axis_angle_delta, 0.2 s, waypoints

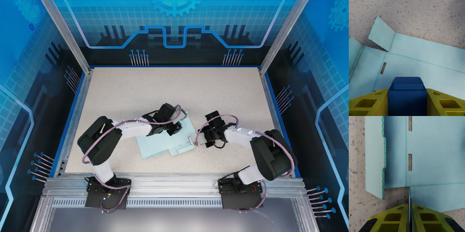R 234 -123 27, 17 49 -85, 87 34 36, 3. L 303 -12 66, 40 -51 -77, -80 -60 -2, 31. Camera -153 0 954, 49 0 -87, 0 -100 0

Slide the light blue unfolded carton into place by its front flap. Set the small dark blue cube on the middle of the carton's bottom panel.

right position: 0.9 0.7 -0.1; rotation: 0.46 -0.79 -0.40 2.3; gripper: 0.0
left position: -0.7 -0.5 -2.9; rotation: -0.19 0.30 -0.93 3.5; gripper: 2.1
